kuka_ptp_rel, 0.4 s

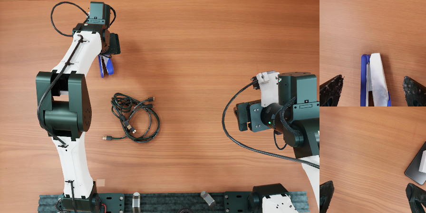R joints 7 58 60 -62 -6 -4, 238 -205 219, 48 16 -86, 21 -98 -6, 87. L joints -5 129 101 -39 -12 -11, 521 241 51, 38 19 -91, 18 -98 -13, 70. Camera 20 24 888, 32 2 -95, -1 -100 -2

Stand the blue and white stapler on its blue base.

L: PTP_REL {A1 0.32, A2 1.75, A3 0.48, A4 1.33, A5 0.12, A6 0.31}
L: GRIP(69.6)
